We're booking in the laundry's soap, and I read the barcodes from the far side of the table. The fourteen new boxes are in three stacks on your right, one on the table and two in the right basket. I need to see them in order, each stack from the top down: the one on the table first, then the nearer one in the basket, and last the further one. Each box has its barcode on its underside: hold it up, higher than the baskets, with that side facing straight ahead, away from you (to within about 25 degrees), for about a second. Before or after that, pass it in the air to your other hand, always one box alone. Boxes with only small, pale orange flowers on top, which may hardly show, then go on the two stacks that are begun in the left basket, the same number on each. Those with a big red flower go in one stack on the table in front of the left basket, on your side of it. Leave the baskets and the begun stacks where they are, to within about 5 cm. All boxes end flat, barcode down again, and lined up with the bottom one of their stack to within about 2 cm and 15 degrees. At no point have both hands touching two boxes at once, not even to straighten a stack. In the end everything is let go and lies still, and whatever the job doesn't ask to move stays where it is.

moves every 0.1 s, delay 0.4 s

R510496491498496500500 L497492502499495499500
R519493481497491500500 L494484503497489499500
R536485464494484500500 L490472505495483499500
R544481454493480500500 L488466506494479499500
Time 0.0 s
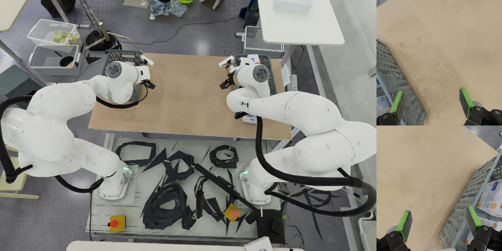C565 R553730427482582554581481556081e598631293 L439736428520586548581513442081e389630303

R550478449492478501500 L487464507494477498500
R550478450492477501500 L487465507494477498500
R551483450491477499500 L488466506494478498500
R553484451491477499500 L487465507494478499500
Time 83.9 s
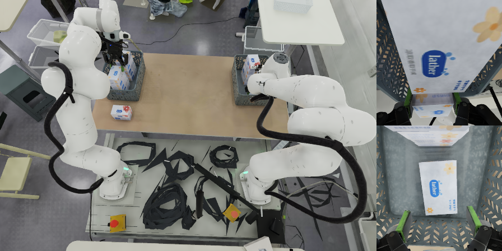C565 R598755421499599514599500511082e598630310 L395730442493587452599499484055e398647360

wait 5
R500507501 L500499500500500500526
R500515501 L500499500500500500526
R501522503501500500500 L500490500500500500526
R501524504 L500482500500500500521
R501520504502500500500 L500478500500500500513
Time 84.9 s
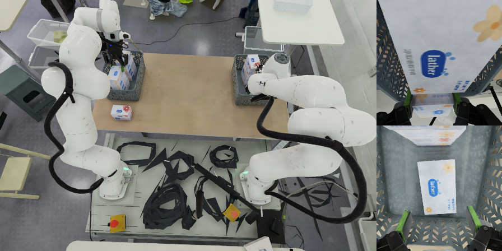C565 R598755420499599514599500511082e598630310 L395730442493587451599499484055e398647359

R500516503 L500482500500500500505
R500509502 L500492501
R500503501 L500498501
R499500502
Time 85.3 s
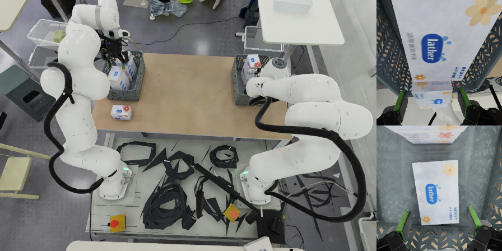C565 R598763421499599515599500511082e597631315 L395725442493587452599499484079e398647359

L500502501
L500502501
L500502501
hold
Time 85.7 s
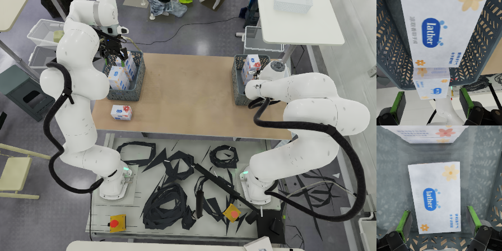C565 R599766421499599516599500511082e597631318 L395722441493587451599500484081e398646358

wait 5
R500499500500501500460 L507491497503498497500
R500499500500501500460 L514481493506495495500
R500499500500500500460 L520471486509492492500
R501499499500500500460 L521471484510491491500
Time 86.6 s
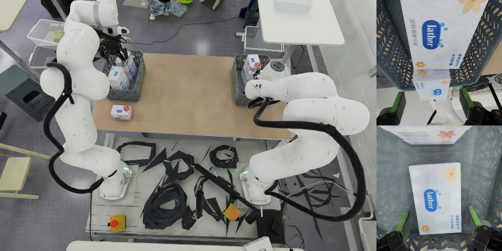C565 R598766421499599516599500511082e597631318 L395722442493587451599499484081e397646358

R501486499500500500460 L523474485510490490500
R501475499500500500460 L523475486509491491500
R498451499501499499460 L523473485509491491500
R495439497502499499460 L522472485510491491500
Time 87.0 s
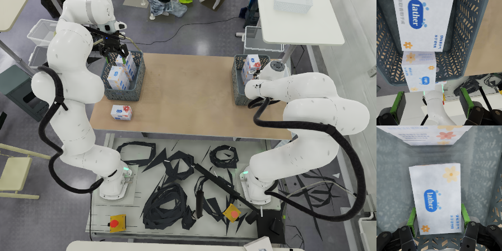C565 R598766422499599516599500511058e597631317 L401713439504591460599492491081e396641349

R484434495505497496490 L522473485510491490500
R476436494508495494490 L522473485510491491500
R462445493512494492490 L523474486509490491500
R456450492514492491490 L524473486510490491500
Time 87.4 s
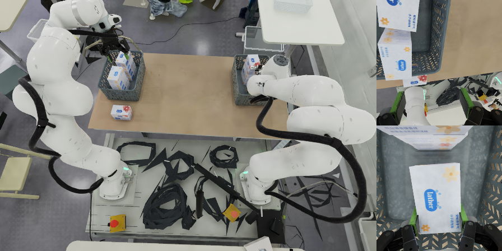C565 R597753422499598518599499512055e598630308 L410702434521594474598479502081e392634333

R452455491516491489490 L523473486510491490500
R451456492517491489490 L522473486510491490500
R451456492517491489490 L522474486509491491500
R451456492516490489490 L523474486509491491500
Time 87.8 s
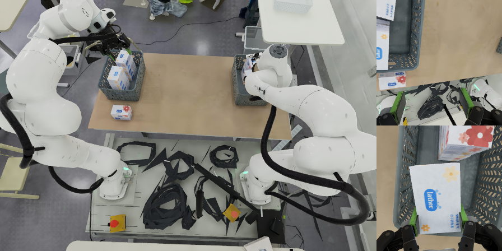C565 R587730421504596529598490519055e598631290 L418691429534594489594467511081e389631318

R451455493517491489490 L523473486510491491500
R450455494517491489490 L522472486510491490500
R451455494517491489490 L522473486510491490500
R452454495517491489490 L522473486509491491500
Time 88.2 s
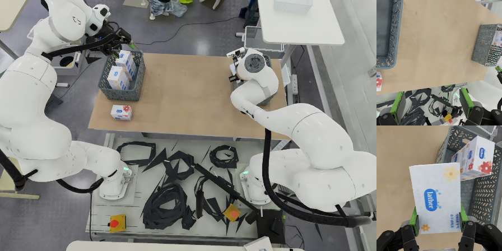C565 R563708418513583554590467529055e595636273 L428677424548587510586451517081e385631299

R451453495517490489490 L522474487509491491500
R451455494517491490490 L522473486509491491500
R451454494518491490490 L521473487510491490500
R450453495518491489490 L521473487510491490500
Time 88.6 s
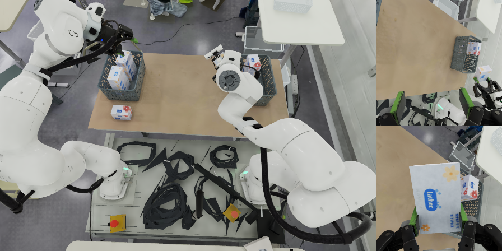C565 R541690415515565574578446532055e591640265 L437664419556577529576438520081e383635283

R449454495518490489490 L521473487510491490500
R450453495517490490490 L521473487509490491500
R453456495516491491490 L522473487509490491500
R456458495516492491490 L521474488509491491500e501513482
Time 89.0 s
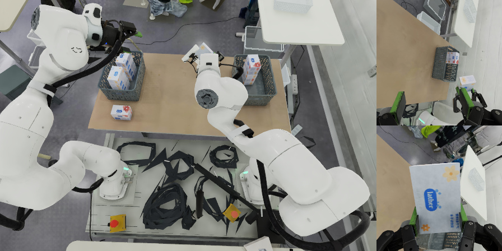C565 R519671412510543590563427527055e584643261 L447652414561564546564425519081e382641271

R468469497512494493490 L525480492509492491500e502508489
R479479499508496496490 L528486495508493492500
R493491500503499498490 L531497501505495495500
R498495500 L529504505503497497500
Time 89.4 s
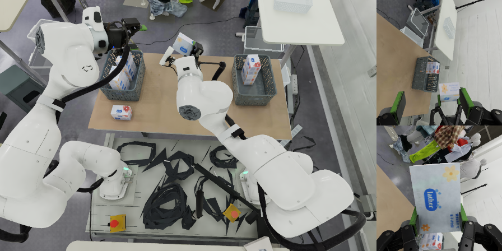C565 R498652409501520598547413517055e576645259 L456639408561548563551415515081e384647262

R502500501 L527509510
L526510510
L523510508
L519509507
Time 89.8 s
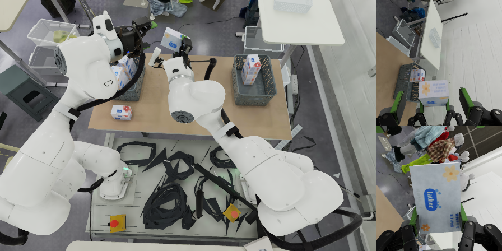C565 R490645408496511599541410511055e571647260 L466635406560537571543410511081e385648259

L510505504
L502501502
L498498500
L498500499
